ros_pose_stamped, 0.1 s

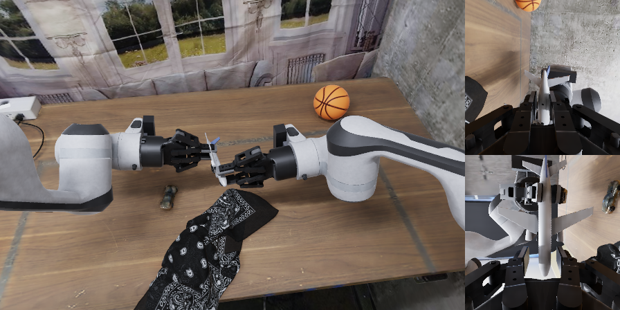R 510 -51 199, -5 99 -10, 0 -10 -99, 36. L 587 -18 191, -4 -99 -13, 7 -13 99, 15. Camera 106 -13 791, 61 -8 -79, -13 -99 0
right_pose: {position: {x: 0.5100, y: -0.0512, z: 0.1985}, orientation: {x: -0.742, y: -0.016, z: 0.017, w: 0.670}}
right_gripper: {position: 0.0362}
left_pose: {position: {x: 0.5873, y: -0.0175, z: 0.1914}, orientation: {x: 0.751, y: 0.014, z: -0.037, w: 0.659}}
left_gripper: {position: 0.0153}

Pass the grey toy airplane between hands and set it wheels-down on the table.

right_pose: {position: {x: 0.5053, y: -0.0532, z: 0.1959}, orientation: {x: -0.750, y: -0.017, z: 0.017, w: 0.661}}
right_gripper: {position: 0.0003}
left_pose: {position: {x: 0.5873, y: -0.0175, z: 0.1914}, orientation: {x: 0.750, y: 0.013, z: -0.037, w: 0.660}}
left_gripper: {position: 0.0002}
